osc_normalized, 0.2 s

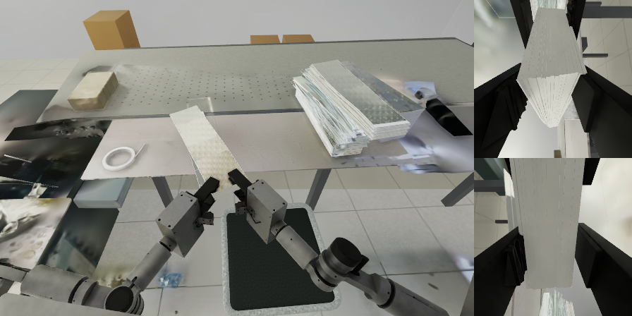R 497 71 71, 72 69 -2, 2 0 100, 39. L 464 125 71, 92 -38 -2, -2 1 -100, 38. Base. Head 8 46. Camera 126 8 549, 69 11 -72, 14 -99 -2

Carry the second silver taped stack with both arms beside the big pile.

[0.018, -0.036, 0.001, -0.002, -0.003, -0.017, 1.00, 0.023, -0.032, 0.001, -0.001, -0.003, -0.020, 1.00, 0.000, 0.000, 0.000, 0.000, 0.000]
